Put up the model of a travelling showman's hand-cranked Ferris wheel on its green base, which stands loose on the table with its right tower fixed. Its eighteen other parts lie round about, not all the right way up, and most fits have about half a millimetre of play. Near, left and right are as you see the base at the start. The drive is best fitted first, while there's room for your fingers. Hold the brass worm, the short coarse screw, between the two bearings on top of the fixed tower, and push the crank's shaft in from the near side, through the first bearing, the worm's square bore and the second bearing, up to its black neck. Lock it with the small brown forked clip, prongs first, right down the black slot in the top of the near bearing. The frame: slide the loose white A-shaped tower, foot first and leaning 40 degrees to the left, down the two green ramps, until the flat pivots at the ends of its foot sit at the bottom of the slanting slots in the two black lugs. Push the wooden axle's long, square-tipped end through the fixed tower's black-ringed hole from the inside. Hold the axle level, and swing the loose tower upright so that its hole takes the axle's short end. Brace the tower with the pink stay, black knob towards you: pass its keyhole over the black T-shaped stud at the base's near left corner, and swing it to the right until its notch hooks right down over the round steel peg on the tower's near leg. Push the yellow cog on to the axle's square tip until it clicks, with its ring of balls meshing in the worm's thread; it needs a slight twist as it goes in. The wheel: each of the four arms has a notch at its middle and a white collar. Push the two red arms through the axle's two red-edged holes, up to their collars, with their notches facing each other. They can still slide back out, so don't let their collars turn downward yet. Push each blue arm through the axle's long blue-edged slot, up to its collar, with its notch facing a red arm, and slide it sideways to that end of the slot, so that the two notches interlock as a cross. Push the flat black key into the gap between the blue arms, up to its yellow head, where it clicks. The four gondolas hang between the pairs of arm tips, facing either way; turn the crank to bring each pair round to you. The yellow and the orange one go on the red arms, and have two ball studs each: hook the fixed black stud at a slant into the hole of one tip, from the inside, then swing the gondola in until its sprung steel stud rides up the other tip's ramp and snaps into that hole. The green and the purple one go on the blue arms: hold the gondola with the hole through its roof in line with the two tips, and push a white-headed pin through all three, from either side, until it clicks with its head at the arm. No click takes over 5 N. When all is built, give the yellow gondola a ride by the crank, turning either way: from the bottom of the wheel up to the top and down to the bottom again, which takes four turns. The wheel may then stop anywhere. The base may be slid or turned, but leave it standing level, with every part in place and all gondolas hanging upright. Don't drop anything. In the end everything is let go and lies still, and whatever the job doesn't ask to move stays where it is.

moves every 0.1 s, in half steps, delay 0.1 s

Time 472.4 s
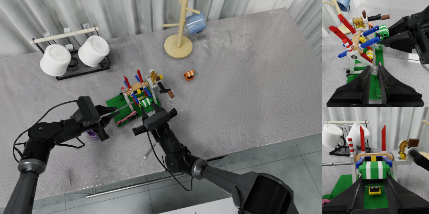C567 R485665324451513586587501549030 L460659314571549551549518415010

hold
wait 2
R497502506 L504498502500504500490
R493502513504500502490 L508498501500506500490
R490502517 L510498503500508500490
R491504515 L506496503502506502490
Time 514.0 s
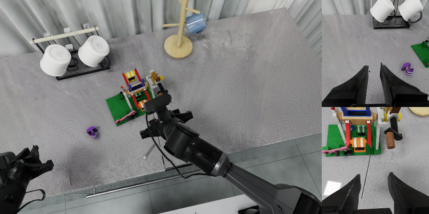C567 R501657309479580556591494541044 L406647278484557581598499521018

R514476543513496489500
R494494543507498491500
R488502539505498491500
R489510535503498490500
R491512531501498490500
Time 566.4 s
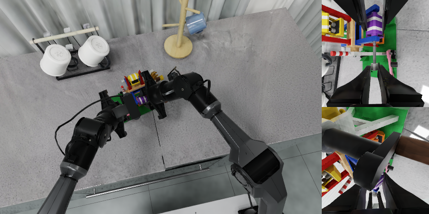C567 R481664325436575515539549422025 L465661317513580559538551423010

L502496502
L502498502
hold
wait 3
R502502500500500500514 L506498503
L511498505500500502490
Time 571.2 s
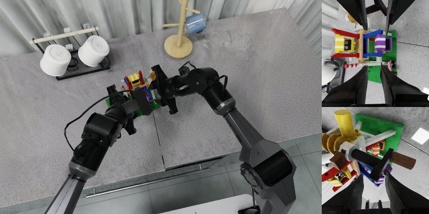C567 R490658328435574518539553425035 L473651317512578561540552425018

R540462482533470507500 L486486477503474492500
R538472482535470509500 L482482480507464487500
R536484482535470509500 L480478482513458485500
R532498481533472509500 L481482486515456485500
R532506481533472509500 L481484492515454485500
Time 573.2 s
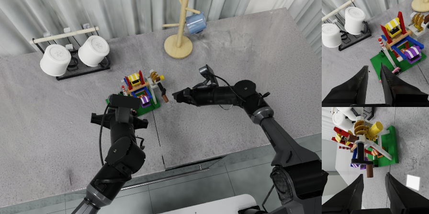C567 R510661327413546518549584523035 L465644310475560576593537502018

R486496479489488511500 L464526501503470508500
R486498479489488511500 L468522501499476510500
R486498479489488511500 L470514499499484512500
R488498481491490509500 L472508499499488514500
R492496485495492507500 L474506499499490514500
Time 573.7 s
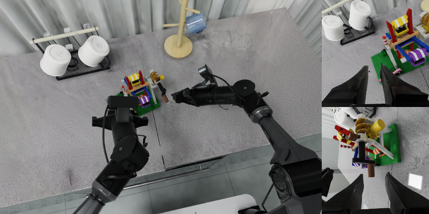C567 R509661326412544515547586522035 L464647311469560574594533512018

R497496490496494504500 L474506499498492516500
R497498494 L474506499498492516500
L478506500497492514500
L486506499499496510500
L492504499
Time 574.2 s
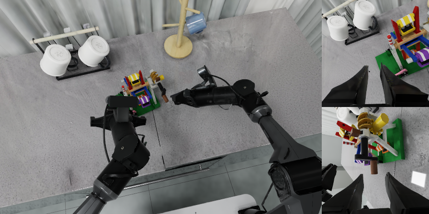C567 R509661325410542511544587522035 L462647311464559573591538514018

L496502498
hold
hold
hold
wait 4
R488504503500500498492
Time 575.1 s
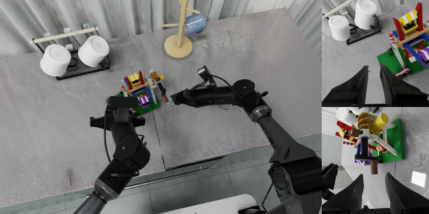C567 R509661325410542511544587522035 L461647311463558572591540515018

R478508504500500498492
R474510505
R476512506
R479510508
R483508510
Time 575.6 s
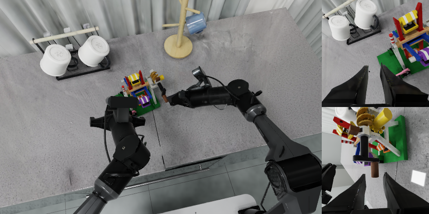C567 R505663325410543509544587522028 L461647311463558572591540515018

R483506510
R483506508
R487504507
R493500507
R497498506
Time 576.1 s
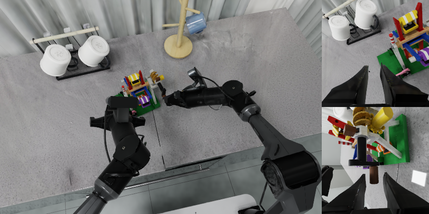C567 R502664325410543510544587522028 L461647311463558572591540515018

R497498506
R499498506
R499498506
R498498504
hold
hold
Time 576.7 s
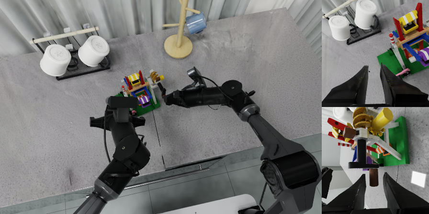C567 R501665326410543511545587522028 L461647311463558572591540515018

hold
hold
R500498500500500500473
R500498500500500500473
R500498500500500500487
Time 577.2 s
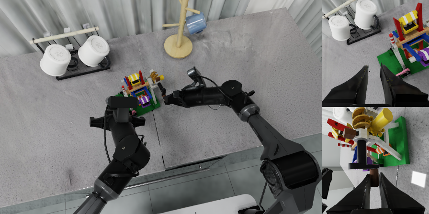C567 R501664326411543511545587521014 L461647311463558572591540515018

R500498500500500500488
R500498500500500500488
R500500498
R502500500
R500500500
R500500500
R515502509
R528504517500502500490
R536486519
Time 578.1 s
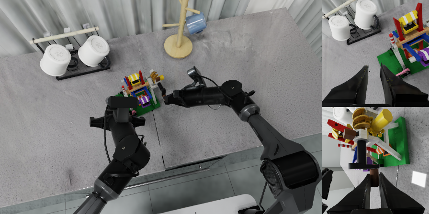C567 R502664327411543511545587521013 L461647311463558572591540515018

R536470519
R523456512500500502490
R510446503
R491448493
R479448486
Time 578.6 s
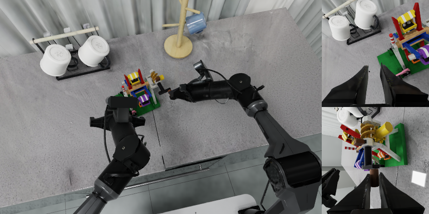C567 R506658329410543511544587521013 L461647311463558572591540515018

R466468479500500502490
R460488478
R460510480500500498490
R464528481
R479542490
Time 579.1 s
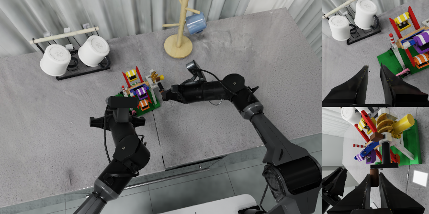C567 R499655325410543510544587521013 L461647311463558572591540515018

R490554497500502498490
R509554507
R524554516500502498490
R536540523
R549526527498504500490
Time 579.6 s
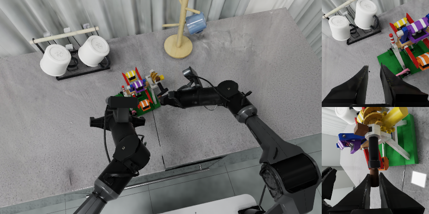C567 R498663325411544511545586522013 L461647311463558572591540515018

R549500527
R547480524500502502490
R532462515
R519448508
R500448498498500502490
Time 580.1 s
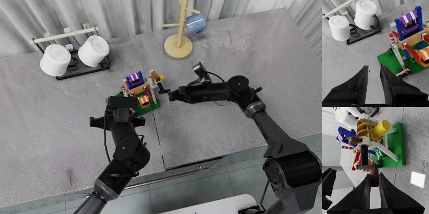C567 R506661329411543511545587522013 L461647311463558572591540515018

R485446489
R470462481
R459478476
R460502478500502500490
R462520480
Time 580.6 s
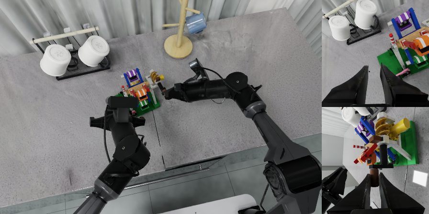C567 R501654326410543510544587521013 L461647311463558572591540515018

R475516486
R487526493500500500490
R494530497
R496532498498500498490
R500534502
